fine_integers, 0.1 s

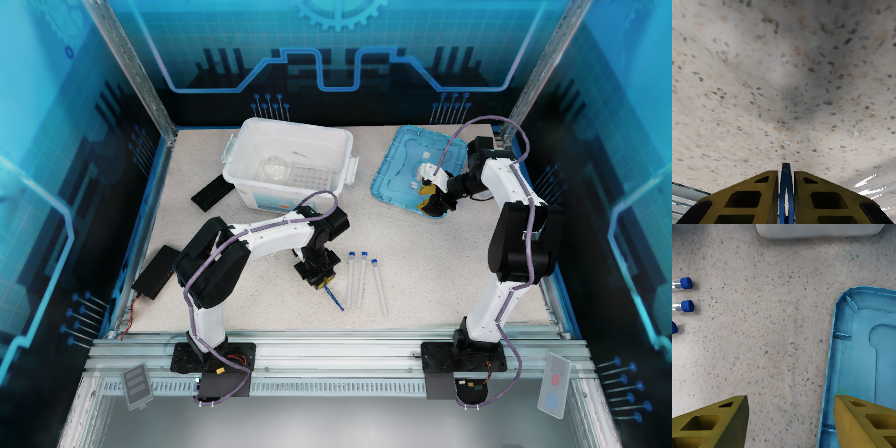R 383 -226 132, 15 68 -72, 98 -20 1, 40. L 183 40 39, -23 -13 -96, 59 -80 -3, 5. Camera -165 2 959, 50 0 -87, 0 -100 0
38275,-22576,13238,-19738,-16090,-8012,4041,18257,4021,3856,29068,9637,-4116,528

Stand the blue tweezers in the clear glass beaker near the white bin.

38274,-22567,13258,-19737,-16089,-8013,4034,18527,3829,5797,28818,9478,-3827,0
